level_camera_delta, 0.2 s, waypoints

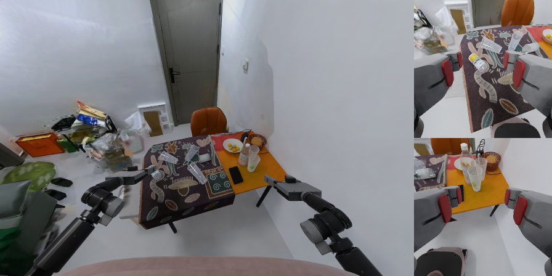R 420 756 460, 2 67 74, 100 -1 -2, 106. L -396 764 532, 2 68 74, 100 -2 -1, 105. Base. Camera 1001, 0 68 73, 100 0 0

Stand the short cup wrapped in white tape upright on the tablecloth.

L500500500500500500499 B510503494
